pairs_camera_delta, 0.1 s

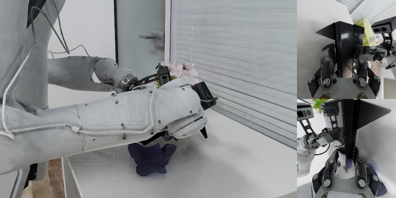R 52 70 782, -2 21 98, 48 86 -17, 43. L 64 38 843, 79 47 -38, -15 -47 -87, 52. Camera 379, 0 -96 -29

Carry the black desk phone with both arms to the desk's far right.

R: position x=+56 y=+4 z=-20 rotation rx=+0.2 ry=-1.7 rz=-1.1 grip=-13 | L: position x=+53 y=+4 z=-25 rotation rx=-0.4 ry=-1.3 rz=-1.0 grip=-11
